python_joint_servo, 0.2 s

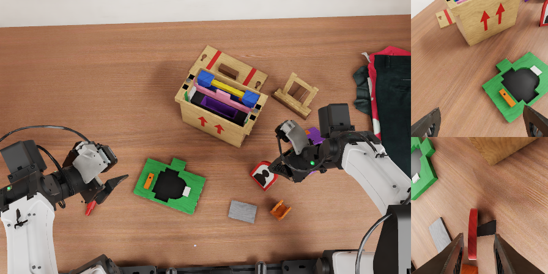R joints -1 87 44 -41 -35 -31, 255 -151 77, 11 58 -80, 56 -70 -43, 30. L joints 26 68 40 -46 50 77, 253 230 152, 50 -61 -61, -82 -57 -10, 79. Camera 24 31 896, 36 -1 -93, -4 -100 0
right.servo_j([-0.017, 1.521, 0.773, -0.708, -0.619, -0.542])
right.gripper.move(0.030)
left.servo_j([0.460, 1.190, 0.699, -0.796, 0.872, 1.337])
left.gripper.move(0.079)

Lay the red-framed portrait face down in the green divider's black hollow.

right.servo_j([0.005, 1.523, 0.737, -0.694, -0.601, -0.506])
right.gripper.move(0.000)
left.servo_j([0.315, 1.263, 0.820, -0.884, 0.762, 1.470])
left.gripper.move(0.080)
